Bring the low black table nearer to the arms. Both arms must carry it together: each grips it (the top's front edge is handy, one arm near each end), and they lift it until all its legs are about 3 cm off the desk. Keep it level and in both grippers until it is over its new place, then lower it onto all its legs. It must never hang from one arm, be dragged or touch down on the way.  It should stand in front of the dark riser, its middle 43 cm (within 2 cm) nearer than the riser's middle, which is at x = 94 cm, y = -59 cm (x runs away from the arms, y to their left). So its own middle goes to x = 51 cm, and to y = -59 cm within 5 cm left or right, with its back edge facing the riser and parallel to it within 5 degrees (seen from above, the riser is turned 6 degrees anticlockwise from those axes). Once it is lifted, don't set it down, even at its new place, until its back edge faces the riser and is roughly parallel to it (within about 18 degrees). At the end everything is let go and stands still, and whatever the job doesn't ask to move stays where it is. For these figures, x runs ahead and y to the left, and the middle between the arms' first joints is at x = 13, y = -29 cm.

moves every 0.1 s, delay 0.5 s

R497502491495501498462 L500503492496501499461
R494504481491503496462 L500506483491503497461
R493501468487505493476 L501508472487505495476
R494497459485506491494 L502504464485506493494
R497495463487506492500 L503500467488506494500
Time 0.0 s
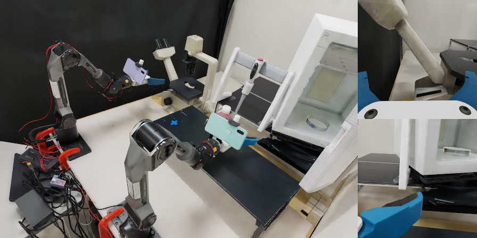C537 R585645437573502568568495427129 L488650543573504569569494428129

R498493462488506492500 L503500466489506494500
R498492459488507491500 L502501464489506494500
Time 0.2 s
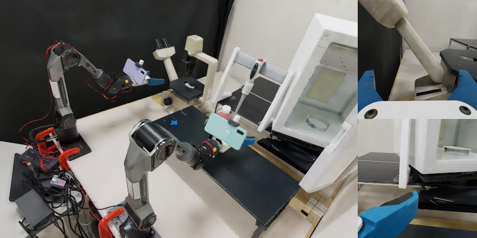C537 R584647435573504568568492427096 L488652542573506568568491428096

R498492458488507491500 L502501463489506494500
R497492457488507491500 L502501461488506494500
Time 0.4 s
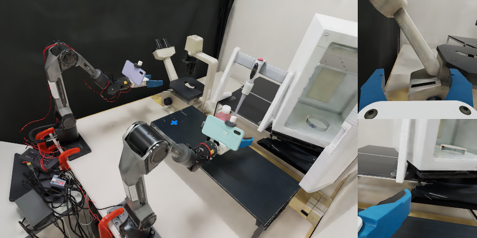C537 R583647429575506565565483426091 L488654537575510566566482427091

R497491456488507491500 L501501459487506494500
R497492458488507491500 L501501460488506495500
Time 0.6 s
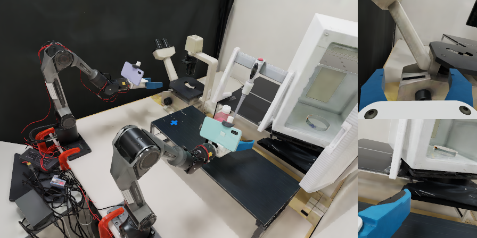C537 R583646425577506564563477426091 L488654533576511563564477427090

R496492459487507491500 L500502459487506495500
R494492458486507490500 L499502457487507494500
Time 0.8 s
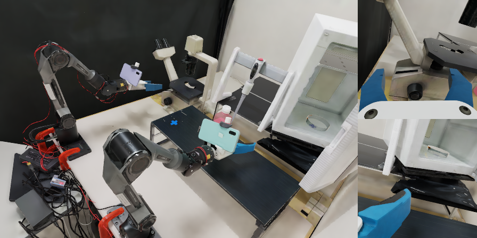C537 R582645416580507560558468425091 L488656526579514560561469427090

R494493462487507491500 L498502461488506494500
R494494462487507491500 L497502460487506494500
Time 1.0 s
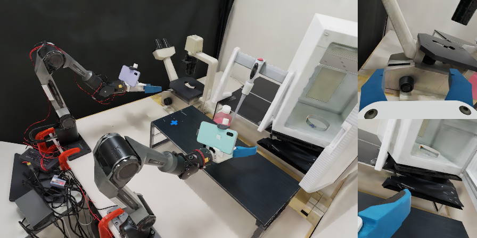C537 R582643409583506556554461425091 L489656519581515556557462427090

R493494461486508491500 L497502458486507495500
R493495464487507492500 L498502461487506495500
